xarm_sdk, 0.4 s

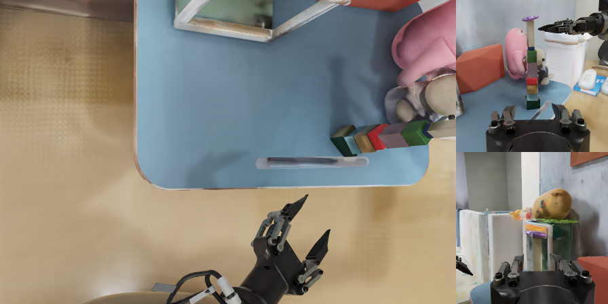R 531 -284 261, 42 91 -4, 91 -42 0, 44. L 400 -95 161, 66 -66 -34, -71 -71 0, 61. Camera 402 280 716, 11 -38 -92, 14 -91 39
right.set_servo_cartesian([530.6, -283.5, 260.7, -174.9, -87.9, 60.1])
right.set_gripper_position(384)
left.set_servo_cartesian([400.5, -94.6, 161.1, -179.3, -70.0, -45.8])
left.set_gripper_position(540)

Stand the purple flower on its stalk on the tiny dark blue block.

right.set_servo_cartesian([512.0, -328.9, 261.1, -176.7, -87.7, 61.2])
right.set_gripper_position(389)
left.set_servo_cartesian([400.5, -94.5, 161.1, -179.3, -70.0, -45.8])
left.set_gripper_position(549)
